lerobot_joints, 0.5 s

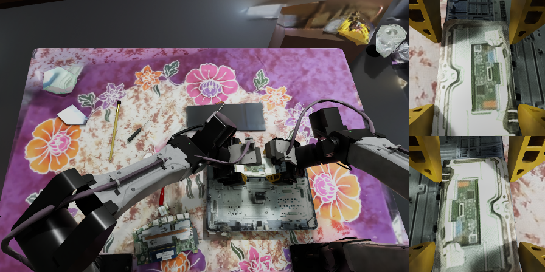R joints 3 93 46 -39 -45 -81, 250 -179 48, 1 71 -71, 100 -5 -5, 68. L joints -48 116 73 -13 31 33, 253 -100 46, -7 -69 -72, -100 4 6, 67. Camera 112 15 672, 35 -2 -94, -5 -100 0
{"right_j1.pos": 3.3, "right_j2.pos": 93.1, "right_j3.pos": 45.7, "right_j4.pos": -39.1, "right_j5.pos": -44.6, "right_j6.pos": -81.1, "right_grip.pos": 72, "left_j1.pos": -48.1, "left_j2.pos": 115.9, "left_j3.pos": 72.5, "left_j4.pos": -13.2, "left_j5.pos": 31.5, "left_j6.pos": 32.9, "left_grip.pos": 71}

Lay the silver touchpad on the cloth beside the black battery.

{"right_j1.pos": 3.4, "right_j2.pos": 89.0, "right_j3.pos": 53.6, "right_j4.pos": -49.2, "right_j5.pos": -44.4, "right_j6.pos": -81.4, "right_grip.pos": 55, "left_j1.pos": -47.3, "left_j2.pos": 112.4, "left_j3.pos": 79.4, "left_j4.pos": -22.8, "left_j5.pos": 30.9, "left_j6.pos": 35.1, "left_grip.pos": 56}
